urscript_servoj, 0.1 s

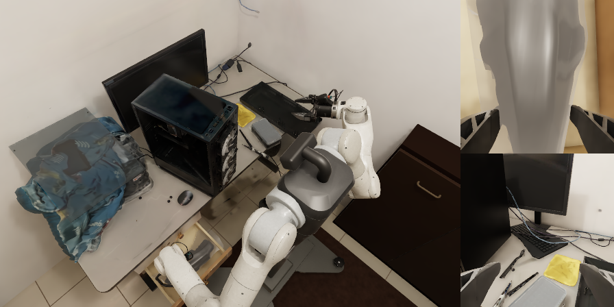R joints -124 -77 162 -125 28 30 75, 259 -400 259, 90 37 -23, 38 -92 0, 82. L joints 102 -32 -74 -88 37 -4 -61, 262 416 -137, 1 0 -100, -98 22 -1, 64. Camera -70 463 1194, 35 -43 -83, -77 -64 1
servoj([-2.1589, -1.3521, 2.8265, -2.1788, 0.4807, 0.5226, 1.3016]) # right
rq_move(0) # right
servoj([1.7785, -0.5531, -1.2847, -1.5421, 0.6412, -0.0661, -1.0711]) # left
rq_move(58) # left

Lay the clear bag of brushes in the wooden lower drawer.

servoj([1.7448, -0.5883, -1.2553, -1.4879, 0.6700, -0.0842, -1.0539]) # left
rq_move(184) # left
